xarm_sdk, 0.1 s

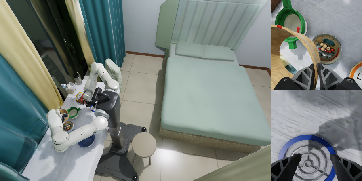R 299 -191 23, 0 8 -100, 99 -11 0, 53. L 456 120 216, 19 -24 -95, -58 75 -31, 3. Camera -374 658 1519, 10 -62 -78, -99 -16 0
right.set_servo_cartesian([299.4, -190.8, 23.0, -179.7, -4.5, 83.6])
right.set_gripper_position(543)
left.set_servo_cartesian([456.1, 120.2, 215.9, -161.9, 0.2, -142.1])
left.set_gripper_position(33)

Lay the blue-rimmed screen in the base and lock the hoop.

right.set_servo_cartesian([295.0, -195.1, 22.0, -179.7, -4.5, 83.6])
left.set_servo_cartesian([456.3, 120.1, 216.0, -161.9, 0.2, -142.1])
left.set_gripper_position(0)
